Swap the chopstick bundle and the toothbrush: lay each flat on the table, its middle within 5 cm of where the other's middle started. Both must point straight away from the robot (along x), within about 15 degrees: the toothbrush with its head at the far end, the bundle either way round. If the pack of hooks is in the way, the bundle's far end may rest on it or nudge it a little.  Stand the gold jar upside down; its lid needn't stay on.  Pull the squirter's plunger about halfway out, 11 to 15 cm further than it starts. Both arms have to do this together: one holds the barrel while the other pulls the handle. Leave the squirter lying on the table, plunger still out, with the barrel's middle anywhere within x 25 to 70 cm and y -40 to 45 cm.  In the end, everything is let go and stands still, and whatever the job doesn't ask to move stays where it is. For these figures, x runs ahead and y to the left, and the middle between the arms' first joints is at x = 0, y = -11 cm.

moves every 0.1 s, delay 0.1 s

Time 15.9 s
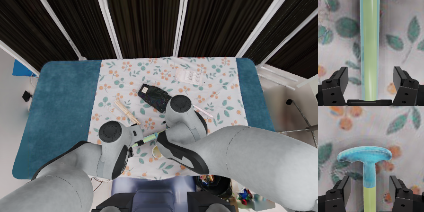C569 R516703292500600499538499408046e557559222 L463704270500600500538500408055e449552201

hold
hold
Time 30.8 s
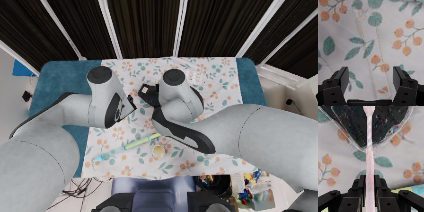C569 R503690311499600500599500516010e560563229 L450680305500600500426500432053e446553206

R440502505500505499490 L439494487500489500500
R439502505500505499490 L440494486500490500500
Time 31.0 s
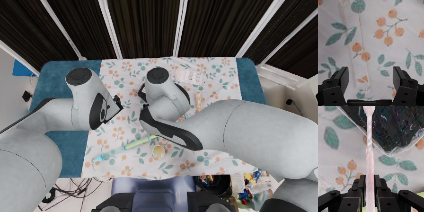C569 R490690311499600500599501512010e556566233 L437679302500600500432500426053e444552203

R438502505500505499490 L439493487500490500500
R439504505499505499490 L442494488500490500500
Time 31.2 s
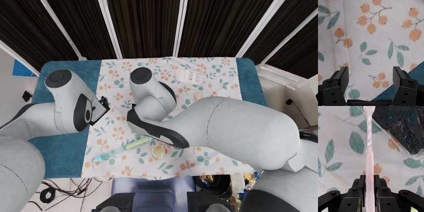C569 R477690312499600500600501509010e551570237 L424678300500600500438500421053e442552201

R442507505500505499490 L444494488500490500500
R454521505500504499490 L460496491500493500500
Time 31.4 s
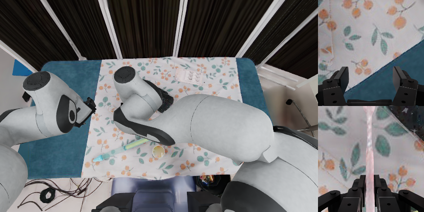C569 R465691312499600500600501505010e545576241 L413677297500600500444500417053e440552200

R465533504500503499490 L472496494500495500500
R485545504 L491498498
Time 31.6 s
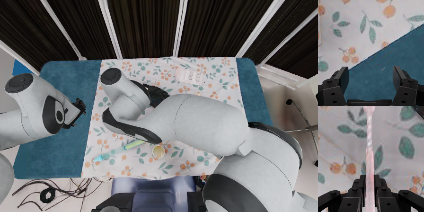C569 R457697312500600500600500503010e540582244 L406676296500600500447500415053e439552200

R493548504 L498499499
R499535502
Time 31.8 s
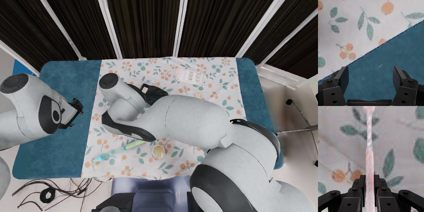C569 R456707313500600499600500502010e537587247 L406676296500600500448500415053e439552200

R499523501
R499507501
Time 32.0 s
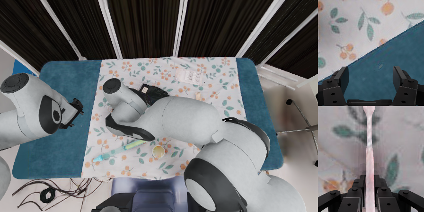C569 R455713313500600499600500502010e536590248 L406676296500600500448500415053e439552200

R500502501
hold
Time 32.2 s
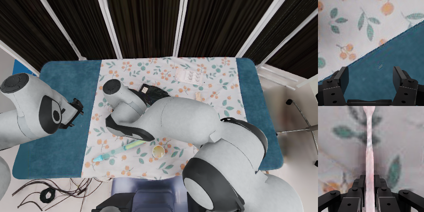C569 R455713313500600500600500502010e535591249 L406676296500600500448500415053e439552200

hold
hold
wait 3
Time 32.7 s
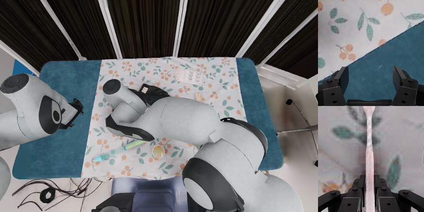C569 R455713313500600500600500502010e535591249 L406676296500600500448500415053e439552200

hold
hold
R500500500500500500520
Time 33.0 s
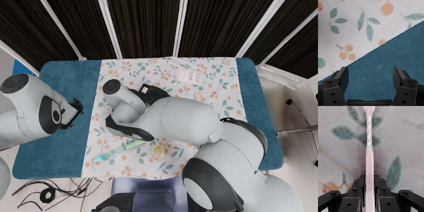C569 R455713313500600500600500502010e535591249 L406676296500600500448500415053e439552200

R500500500500500500520
R500500500500500500520
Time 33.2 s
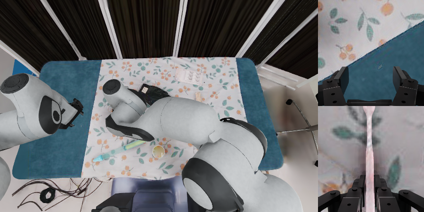C569 R455713313500600500600500502019e535591249 L406676296500600500448500415053e439552200

R500500500500500500511
R500491500500500500505
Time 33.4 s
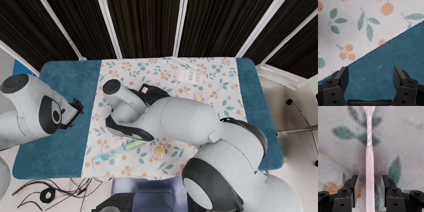C569 R455713313500600500600500502029e535591249 L406676296500600500448500415053e439552200

R500481500
R501460499500500500509
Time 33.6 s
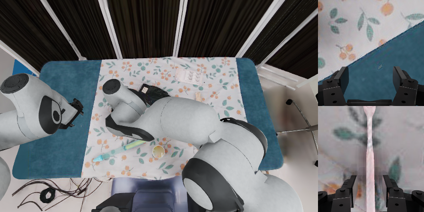C569 R455710314500600501600500502033e536589248 L406676296500600500448500415053e439552200

R501447497499500500507
R502442497499500500512
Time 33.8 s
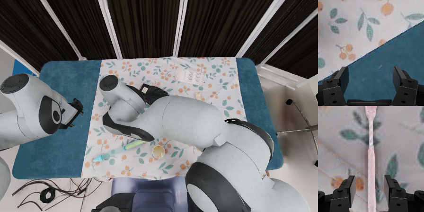C569 R455699314500600501600500502040e537584245 L406676296500600500448500415053e439552200

R502446497499500500507
R501462497499500500508
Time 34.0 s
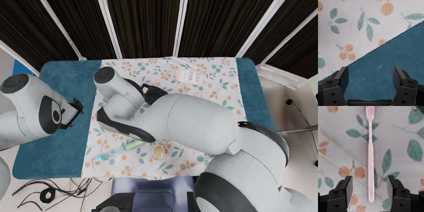C569 R455690314500600501600500502044e539580242 L406676296500600500448500415053e439552200

R501473498
R501490498
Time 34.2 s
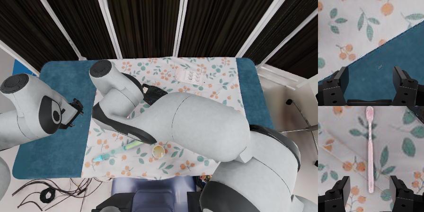C569 R455682313500600501600500502050e540577240 L406676296500600500448500415053e439552200

R501497499
R501501499
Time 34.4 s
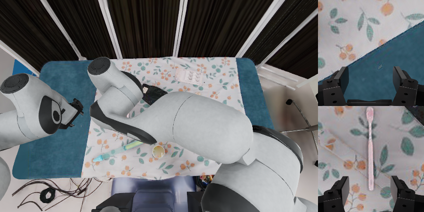C569 R455681313500600500600500502050e540577240 L406676296500600500448500415053e439552200

hold
hold
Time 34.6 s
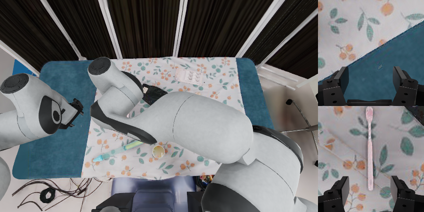C569 R455681313500600500600500502050e540577240 L406676296500600500448500415053e439552200

hold
hold
hold
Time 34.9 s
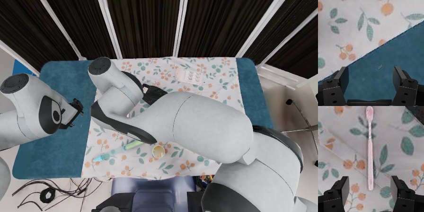C569 R455681313500600500600500502050e540577240 L406676296500600500448500415053e439552200

hold
hold
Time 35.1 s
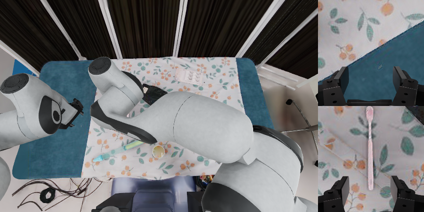C569 R455681313500600500600500502050e540577240 L406676296500600500448500415053e439552200

hold
hold
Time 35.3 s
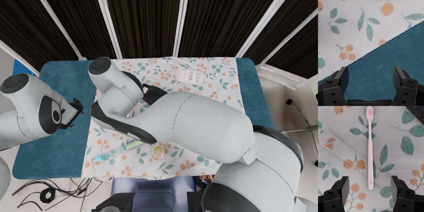C569 R455681313500600500600500502050e540577240 L406676296500600500448500415053e439552200

hold
hold
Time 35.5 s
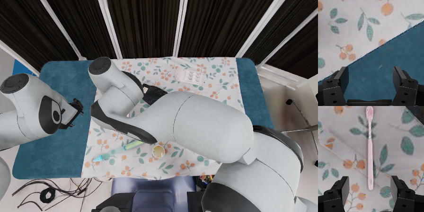C569 R455681313500600500600500502050e540577240 L406676296500600500448500415053e439552200

hold
hold
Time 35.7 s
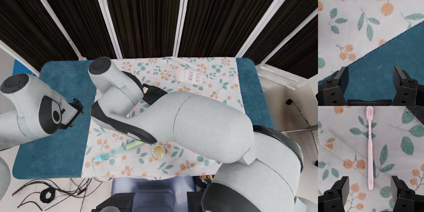C569 R455681313500600500600500502050e540577240 L406676296500600500448500415053e439552200

hold
hold
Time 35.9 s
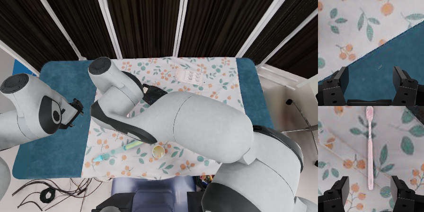C569 R455681313500600500600500502050e540577240 L406676296500600500448500415053e439552200

done
